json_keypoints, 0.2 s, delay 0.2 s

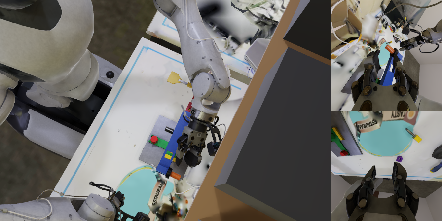R 369 -334 157, 6 17 -98, -13 -98 -17, 45. L 508 -126 261, 7 -90 -44, -70 -36 62, 34. Camera 508 -254 1199, -13 26 -96, 90 44 0
{"right": {"points": [361.9, -353.9, 275.2, 372.9, -302.3, 162.7, 364.7, -365.4, 151.5]}, "left": {"points": [499.1, -18.9, 314.0, 488.9, -136.2, 278.2, 526.8, -116.7, 244.8]}}

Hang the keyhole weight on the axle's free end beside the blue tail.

{"right": {"points": [336.2, -366.1, 242.9, 346.0, -321.5, 127.1, 334.6, -386.2, 120.0]}, "left": {"points": [500.4, -21.2, 313.1, 493.7, -139.5, 280.3, 525.3, -118.4, 242.0]}}
